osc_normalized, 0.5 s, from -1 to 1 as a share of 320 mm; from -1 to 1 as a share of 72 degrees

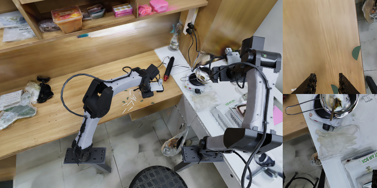R 276 -361 308, 45 -1 -89, -1 -100 1, 94. L 346 -36 59, 17 -22 -96, -98 -17 -13, 27. Camera -162 17 857, 54 -1 -84, -1 -100 0

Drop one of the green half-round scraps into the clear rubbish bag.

[0.000, 0.000, 0.000, 0.000, 0.000, 0.000, -1.00, 0.219, 0.323, -0.037, 0.109, 0.020, -0.062, 0.41]
